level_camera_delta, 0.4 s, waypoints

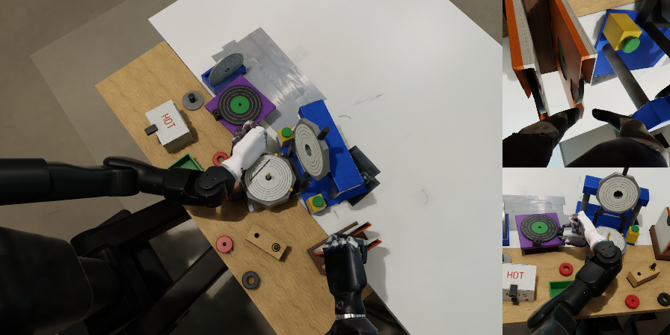R 199 766 53, 32 75 57, -54 -35 77, 11, tips -19 89 179, -20 122 189, -27 87 128, -44 92 126, -64 97 121. L -19 846 348, -24 47 85, 96 -1 28, 41, tips -2 98 164, -4 160 169, 13 111 115, 30 104 112, 46 110 111. Camera 917, -1 96 27, 100 1 0

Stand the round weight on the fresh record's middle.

R500500501500499501505t500501500i500500500 L501490484500501500505t500501500i500500500
